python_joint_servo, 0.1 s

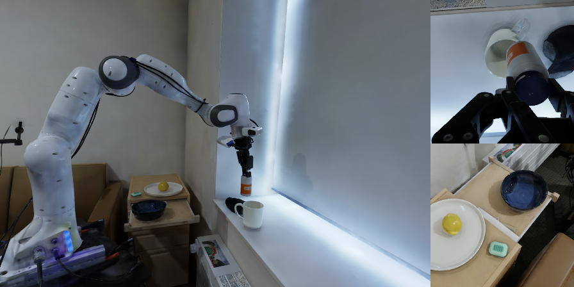R joints -23 25 -12 -96 7 131 1, 595 -394 320, 15 -10 -98, 64 77 2, 44. Camera -225 -830 568, 79 59 -13, 60 -80 2
arm.servo_j([-0.397, 0.432, -0.217, -1.673, 0.125, 2.282, 0.019])
arm.gripper.move(0.044)

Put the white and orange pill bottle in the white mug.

arm.servo_j([-0.432, 0.525, -0.215, -1.557, 0.142, 2.257, -0.027])
arm.gripper.move(0.004)
